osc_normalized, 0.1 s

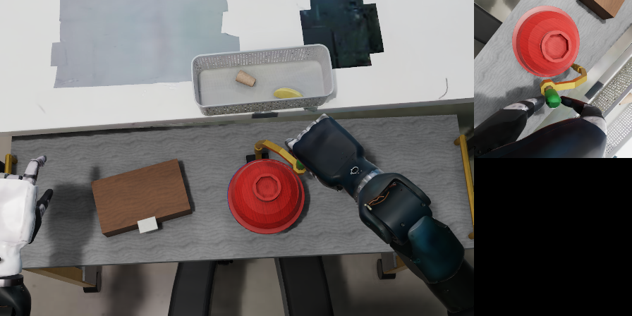R 433 -97 83, 17 15 -97, 71 66 23, 17, tips -3 95 168, -4 139 176, -13 98 123, -34 102 116, -48 104 110. L 396 304 140, 57 -13 -81, 79 -16 58, 61, tips 1 109 135, 1 194 135, 10 127 91, 27 127 89, 49 130 87. Camera 172 20 1004, 28 -1 -96, -4 -100 0

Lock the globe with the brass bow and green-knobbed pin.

[0.000, 0.000, 0.000, 0.006, -0.004, -0.003, 1.00, 0.000, 0.000, 0.000, 0.000, 0.000, 0.000, 0.000, 0.000, 0.000, 0.000, 0.000, 0.000, 0.000, 0.000, 0.000, 0.000, 0.000, 0.000, 0.000, 0.000, 0.000, -0.70, 0.000, 0.000, 0.000, 0.000, 0.000, 0.000, 0.000, 0.000, 0.000, 0.000, 0.000, 0.000, 0.000, 0.000, 0.000]
